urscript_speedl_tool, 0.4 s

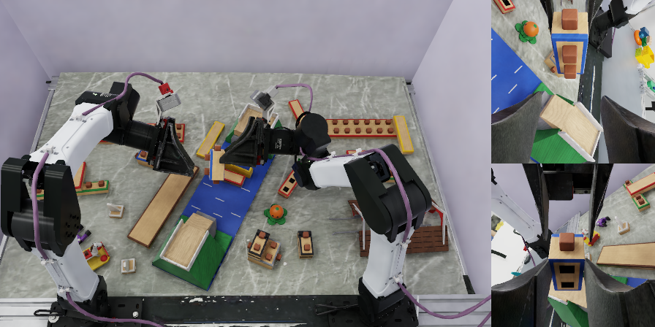R -24 750 482, -99 -11 -4, -11 71 70, 31. L -98 759 459, 96 26 -13, 10 -71 -70, 59. Camera 974, 3 85 52, 100 -3 0

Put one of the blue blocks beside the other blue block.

speedl(in_tool([0.000, 0.000, 0.000, 0.00, 0.00, 0.00]), a=5) # right
rq_move(255) # right
speedl(in_tool([-0.004, -0.001, 0.020, -0.02, 0.00, -0.01]), a=5) # left
rq_move(80) # left
